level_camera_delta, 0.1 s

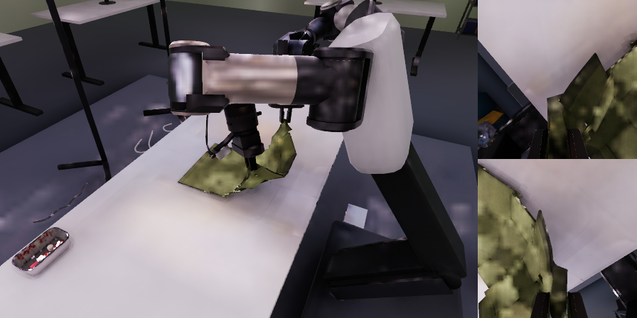R 172 571 968, -2 96 -29, 98 7 16, 12. L 40 571 698, 20 94 -27, -38 33 86, 12. Camera 755, 0 61 79, 100 0 0

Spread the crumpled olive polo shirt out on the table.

R506505499501503498497 L503506494500496500496
